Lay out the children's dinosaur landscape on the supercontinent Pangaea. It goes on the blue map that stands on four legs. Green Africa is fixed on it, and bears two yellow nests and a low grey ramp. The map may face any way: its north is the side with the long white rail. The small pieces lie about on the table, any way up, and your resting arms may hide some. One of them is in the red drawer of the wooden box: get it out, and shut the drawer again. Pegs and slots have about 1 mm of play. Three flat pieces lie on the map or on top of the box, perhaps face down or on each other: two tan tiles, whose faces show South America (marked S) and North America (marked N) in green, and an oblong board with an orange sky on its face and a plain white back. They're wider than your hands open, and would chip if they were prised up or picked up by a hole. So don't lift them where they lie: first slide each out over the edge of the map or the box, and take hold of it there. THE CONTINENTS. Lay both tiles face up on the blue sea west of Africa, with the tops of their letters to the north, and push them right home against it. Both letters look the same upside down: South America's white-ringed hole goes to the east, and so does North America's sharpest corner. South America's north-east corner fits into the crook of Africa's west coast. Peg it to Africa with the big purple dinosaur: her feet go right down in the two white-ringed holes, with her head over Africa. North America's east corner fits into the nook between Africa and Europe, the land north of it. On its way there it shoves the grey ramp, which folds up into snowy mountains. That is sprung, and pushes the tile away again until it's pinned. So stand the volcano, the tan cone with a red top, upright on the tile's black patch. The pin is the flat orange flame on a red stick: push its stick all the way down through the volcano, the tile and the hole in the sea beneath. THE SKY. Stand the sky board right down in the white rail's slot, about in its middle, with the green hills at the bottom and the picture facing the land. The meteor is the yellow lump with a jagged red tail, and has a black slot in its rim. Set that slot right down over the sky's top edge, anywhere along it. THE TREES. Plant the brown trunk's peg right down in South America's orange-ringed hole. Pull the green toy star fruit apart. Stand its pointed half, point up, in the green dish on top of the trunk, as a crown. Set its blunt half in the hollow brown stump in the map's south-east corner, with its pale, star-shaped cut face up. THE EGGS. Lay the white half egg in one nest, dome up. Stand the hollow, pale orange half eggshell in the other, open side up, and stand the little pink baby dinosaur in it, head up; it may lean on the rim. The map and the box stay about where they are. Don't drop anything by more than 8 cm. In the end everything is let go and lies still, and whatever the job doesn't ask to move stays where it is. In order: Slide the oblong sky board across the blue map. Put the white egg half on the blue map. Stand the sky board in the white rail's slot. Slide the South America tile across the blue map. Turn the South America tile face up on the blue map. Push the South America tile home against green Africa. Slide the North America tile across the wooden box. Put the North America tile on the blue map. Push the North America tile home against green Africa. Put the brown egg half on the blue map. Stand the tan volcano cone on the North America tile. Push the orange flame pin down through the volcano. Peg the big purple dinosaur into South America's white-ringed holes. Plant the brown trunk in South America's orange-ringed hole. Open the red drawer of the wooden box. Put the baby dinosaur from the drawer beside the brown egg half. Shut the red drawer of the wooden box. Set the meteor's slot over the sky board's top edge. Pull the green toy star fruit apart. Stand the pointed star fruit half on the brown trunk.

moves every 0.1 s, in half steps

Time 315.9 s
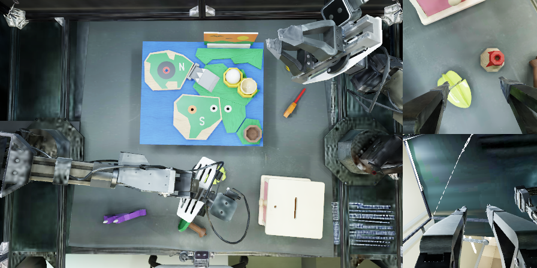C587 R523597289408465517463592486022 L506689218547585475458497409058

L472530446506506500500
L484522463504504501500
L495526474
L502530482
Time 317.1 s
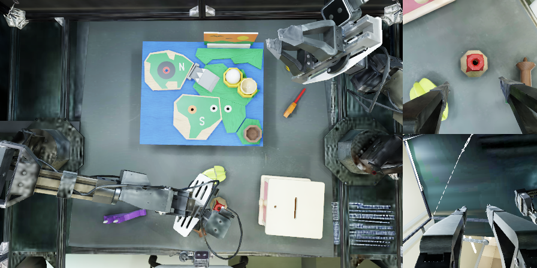C587 R523597289408465517463592486022 L504696209546585475456498410058

L500524492
L502524493
L500522494
L500522494
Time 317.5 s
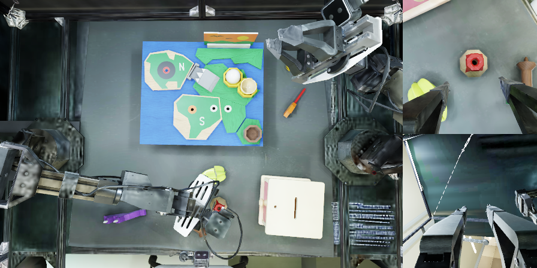C587 R523597289408465517463592486022 L504697209546585476456498410058

L502514493
L501508496
L503504497
hold
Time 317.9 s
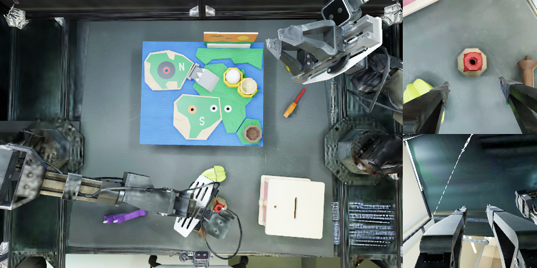C587 R523597289408465517463592486022 L503699208545586476455499411058

hold
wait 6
L509520494
L517544489
L524558485
